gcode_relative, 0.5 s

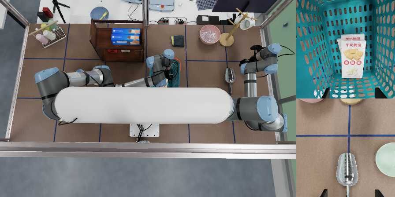R 445 -833 237, 2 13 -99, 0 -99 -13, 87. L 317 -147 205, -33 7 -94, -20 -98 0, 87. Camera -152 -17 1611, 22 -1 -98, 0 -100 1

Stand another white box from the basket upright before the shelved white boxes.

T2 G91 G1 X-7.2 Y-1.7 Z-64.0 A0.2 B0.7 C0.0 S87.8
